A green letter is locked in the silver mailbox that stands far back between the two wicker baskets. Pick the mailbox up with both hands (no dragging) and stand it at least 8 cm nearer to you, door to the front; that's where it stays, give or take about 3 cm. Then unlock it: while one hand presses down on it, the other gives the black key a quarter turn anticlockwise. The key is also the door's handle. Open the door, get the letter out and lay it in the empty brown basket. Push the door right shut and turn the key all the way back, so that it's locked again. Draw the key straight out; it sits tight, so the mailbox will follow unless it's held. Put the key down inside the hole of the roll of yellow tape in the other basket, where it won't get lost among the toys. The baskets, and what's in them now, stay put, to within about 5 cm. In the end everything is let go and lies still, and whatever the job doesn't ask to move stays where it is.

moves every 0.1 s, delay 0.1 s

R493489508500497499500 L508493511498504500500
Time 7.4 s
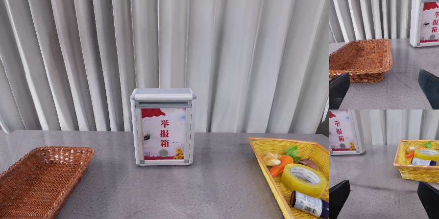C523 R567588299495510599600507504101 L426588296503508600600507496101

R487478516499493497500 L516487522497508500500
R483466522501491496500 L523477529498511499500
R487462517504494497500 L519469522503508499500
R486462522506494498500 L519462525505508499500
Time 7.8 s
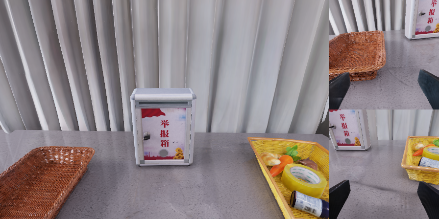C523 R563587303488516598599505512101 L430591301510518598599507489101

R483465527504494498500 L521463530505508498500
R480463533504493498500 L525461536505509498500
R485466526505495499500 L520463528506507498500
R484468528506495499500 L521464529507507498500
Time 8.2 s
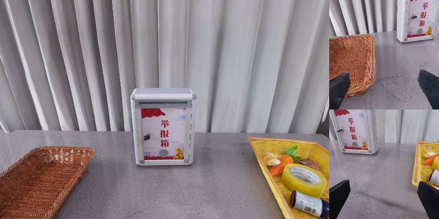C523 R557581311481518597598504519101 L436586310518520596598506481101

R482471532506494499500 L523466532506508498500
R478469537506492499500 L526464537507509497500
R482470528507493500500 L521465528508508497500
R482471529507493500500 L521465529508507497500
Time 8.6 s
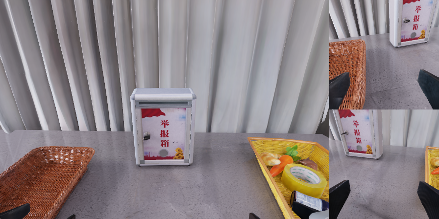C523 R551577320476519595597503524101 L442584319525522594596505473101

R481472533507493500500 L522466533507507497500
R479471538507493500500 L524464539508508496500
R485472529508495501500 L520466529508506496500
R485473529508494501500 L520465529509507496500
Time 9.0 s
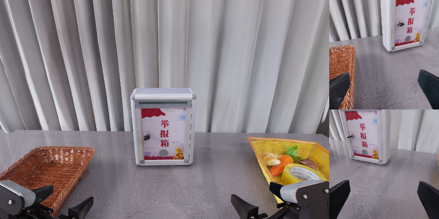C523 R545575330469520593595502531101 L448582329533523592594503466101

R483472533508493501500 L522465532509507496500
R480470539509492502500 L525462538510508495500
R486471529509494502500 L519463528510506495500
R486470529509494502500 L520462528510506495500
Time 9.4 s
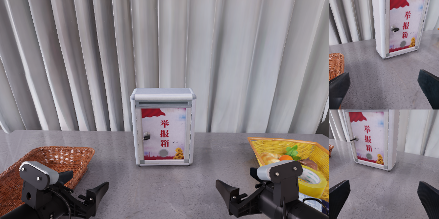C523 R538575340462519590592502539101 L455581339540522589591502459101

R485470532509494502500 L522462531510507495500
R483468538510493503500 L526459536511508495500
R488468528510495503500 L520460526511506495500
R488467528510495503500 L520459526511506495500
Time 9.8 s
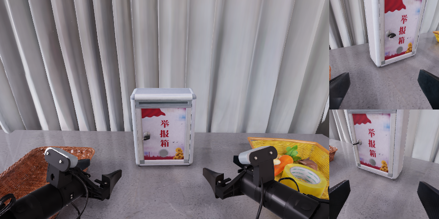C523 R532574351454517587589501546101 L461581350546520586588500453101

R487465531510494503500 L522457530512507495500
R485464535511493503500 L524455533512507494500
R490464526510495503500 L519454525512506494500
R492463522510496503500 L516453520511505494500
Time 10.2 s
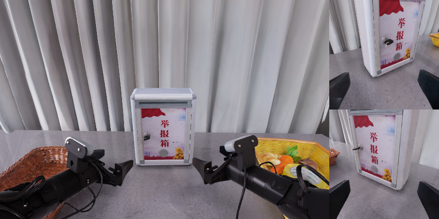C523 R526574361448515584585502553101 L467581360553518583584499446101

R494462519510497503500 L515452518511504494500
R495461518511497503500 L513452516512503495500
R496461515511498504500 L512451513512503495500
R498460512510499504500 L510451510512502495500
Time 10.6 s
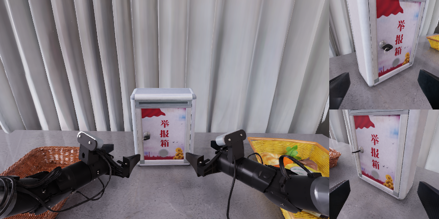C523 R522575368443514581582501557101 L471581367557516580582499442101

R500459510510500503500 L508450508511502494500
R501458508510500503500 L507449506511501494500
R501458506510500503500 L506448506511501495500
R501458506510500503500 L506447505512501495500
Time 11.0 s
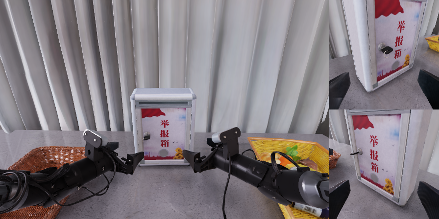C523 R520575371441513580581501559101 L474581370560515579580498440101

R501457506510500503500 L506447505512501495500
R502457504510500504500 L505448503511500495500
R503457501509501504500 L503448500511500495500
R505457499509501503500 L502447498511499495500
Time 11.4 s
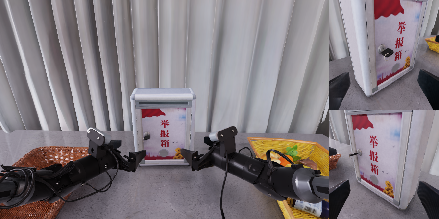C523 R519575373440512579580501561101 L475581373561514578579498439101

R505456499509502503500 L501447498511499495500
R505456499510502503500 L501447498511499495500
R506456499510502503500 L500447498511499495500
R506461498508502503500 L500453497510499495500
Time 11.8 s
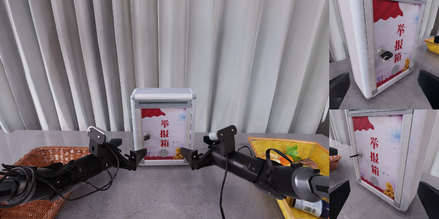C523 R519574374439511579579501561101 L476579373561512578579499438101

R505470499506502502500 L499465497507499496500
R504482499504501502500 L499481498504499498500
R503494500 L499493499
hold
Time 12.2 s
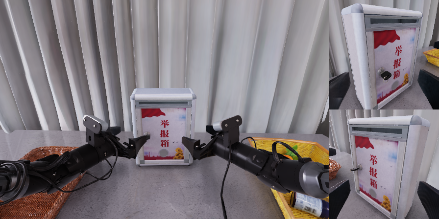C523 R520565373440504580580498560101 L476568373561504579579500439101

hold
hold
hold
hold
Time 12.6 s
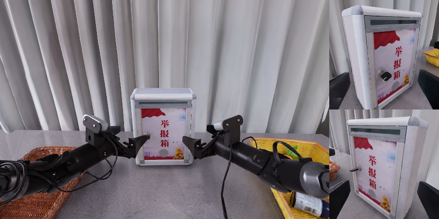C523 R520564373440504580580499560101 L476568373561504579579501439101

hold
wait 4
R498495513 L502495513501500499500
R496488527501499501500 L505489525502501498500
R495486533 L506487531502501497500
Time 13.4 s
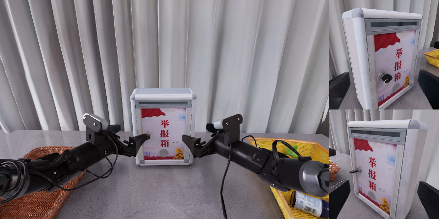C523 R520562375440502580580498560101 L476566375561502579579502439101

R495495536 L506495533
R495502536 L505501533
R495504533 L504504531
R497505525 L503505523
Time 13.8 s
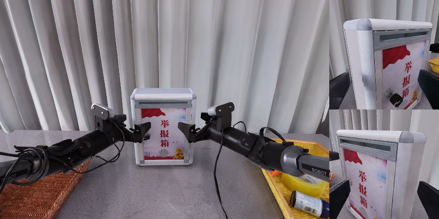C523 R517559386438499579579498562101 L479563385562499579579501438101

R493503517 L506503515
R490501512 L509501510
R488500509 L511499506
R489499506 L508499504
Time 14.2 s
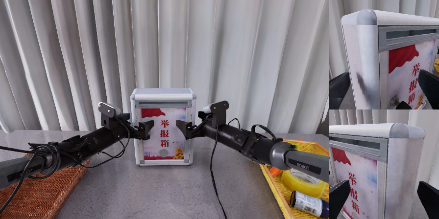C523 R516560392439501579579499561101 L481564390562500579579500438101

R490499503 L506498502
R492498502 L505498502
R491498501 L508498500
R489498500 L510498499
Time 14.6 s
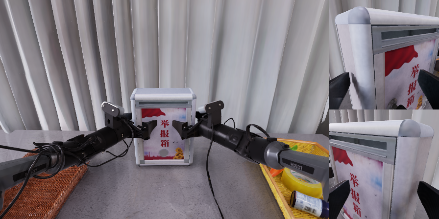C523 R513561393439501579579499561101 L483565391561500579579500439101

R488498500 L512498498
R488498499 L511498497
R489498498 L511499497
R489498497 L510499496
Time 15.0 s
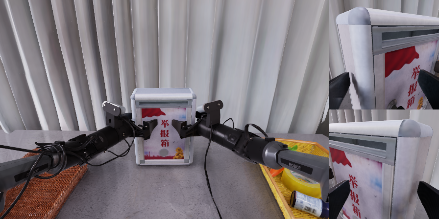C523 R513561394441502581581499559101 L483564392560500580580499440101

R488498497 L510498496
R489498497 L510499496
R489498497 L510499496
R490498496 L510499496
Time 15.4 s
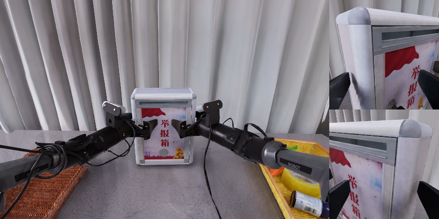C523 R513561394442502581581499558101 L483564392559500581581499441101

R491498496 L510499496
R491498496 L509499496
R492498496 L509498496
R492498496 L509498496
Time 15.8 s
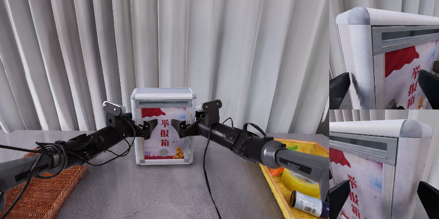C523 R513561394443503582582499558101 L483565392559501581581500441101

R492498496 L508499496
R493498496 L508499496
R493498496 L508499496
R493498496 L508499496
R493498496 L507499496
R493498496 L507499496
R493499496 L507499496
R493498496 L507499496
R493498496 L507499496
R493498496 L507499496
R492490496 L508491496
R491482495 L509483495
R491464494 L508465494
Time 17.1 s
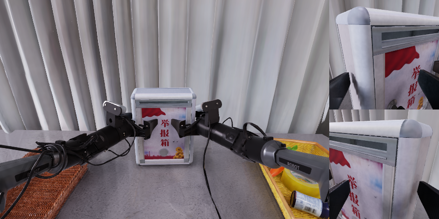C523 R513561395443504582582500557101 L483564392559502581581499441101

R491447493503497500500 L507447492502503500500
R489440485505497500500 L504439485504503500500
R487434477508496500500 L501433477507503499500
R481446462509495500500 L496444464509503499500
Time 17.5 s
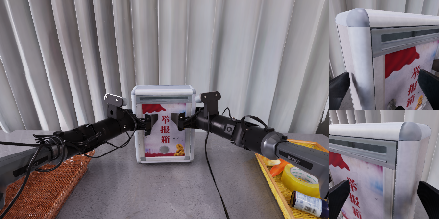C523 R513556396445509583584504555101 L483560393558508581582496443101

R477457452510495500500 L491456455510503499500
R478466456510495499500 L492466460509503499500
R477475456509495500500 L492475460509503499500
R477479454509495500500 L492479456508504499500
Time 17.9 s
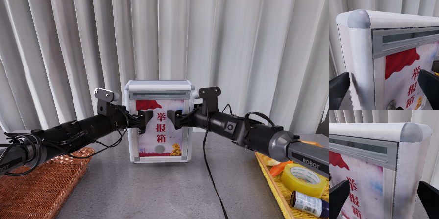C523 R509552387445509583583503555101 L479555383557507582582497443101

R480477459509495500500 L495478460509504499500
R479477458510495501500 L494478459510504498500
R479477455511495501500 L493480457510505498500
R481476462512495501500 L496480464510505498500
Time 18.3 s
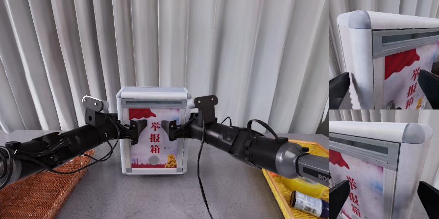C523 R505555376445511583583504555101 L475558372556509582583497444101

R484486473512495501500 L500490475510505498500
R487496481512495501500 L503500482510505498500
R489500486512494501500 L505504487510505498500
R490498490513494501500 L506503491510505497500
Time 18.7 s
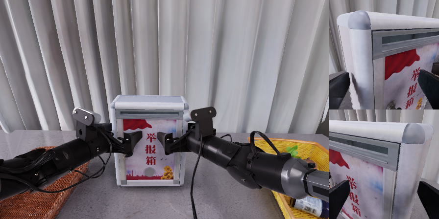C523 R503560369445511583583503555101 L473563365556509582583497444102

R491503493510495501500 L508503494509505498500
R491509495508496500500 L509508495508505498500
R491508496507496499500 L509508496506504499500
R491507497505496498500 L509507496504504500500
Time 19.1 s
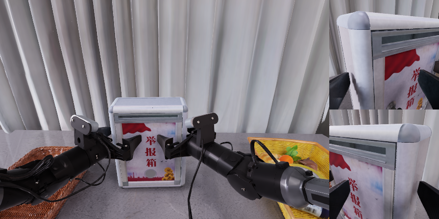C523 R503560367443504582582502556101 L473564365557502582582499443102

R502505499503496498500 L497505498502504501500
R513502502503496498500 L486503500501504501500
R522502502502496498500 L477503500501504500500
R530503502502498498500 L469504501
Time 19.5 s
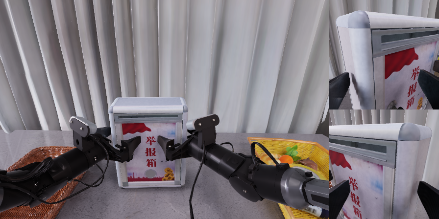C523 R503560366441502581581501559101 L473564364560500580580500440102

R531503500 L468504499
R531503498 L466507498498496499500
R528504492500507500500 L469510492496490499500
R526505489499511500500 L470513489495486498500
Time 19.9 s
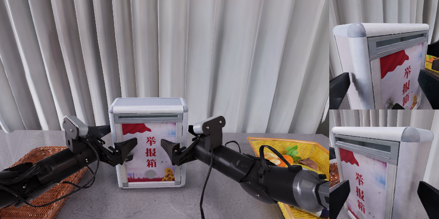C523 R505559362436501577577498564101 L472561359566497575575504434102

R524506489499512499500 L471514490495484498500
R522507497499511499500 L472515500494486499500
R522509501498511499500 L473516503494486499500
R521511502497511499500 L474518503493487499500
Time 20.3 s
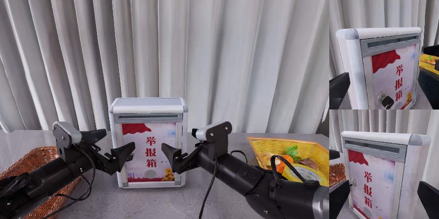C523 R506558354440499580580498560101 L471560352562495578579504438102

R520512502497511499500 L476519502493487500500
R518511502497510498500 L476518504493487500500
R518511503498509498500 L476519505494488500500
R518511504498509498500 L477519505494488500500
